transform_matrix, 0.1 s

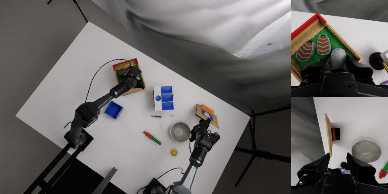R 467 -279 200, 46 2 -89, -89 7 -45, 50. L 513 194 112, 43 5 -90, 10 -100 -1, 42. Camera 276 -30 1187, 16 10 -98, 54 -84 0
right matrix: -0.055 -0.888 0.456 0.467 -0.997 0.072 0.021 -0.279 -0.051 -0.454 -0.890 0.200; gripper: 0.050
left matrix: 0.899 0.096 0.427 0.513 0.082 -0.995 0.051 0.194 0.430 -0.011 -0.903 0.112; gripper: 0.042

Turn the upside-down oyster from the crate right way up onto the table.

right matrix: -0.005 -0.915 0.402 0.412 -0.932 0.150 0.329 -0.223 -0.362 -0.374 -0.854 0.202; gripper: 0.072
left matrix: 0.825 0.116 0.554 0.520 0.144 -0.990 -0.007 0.180 0.547 0.085 -0.833 0.141; gripper: 0.038
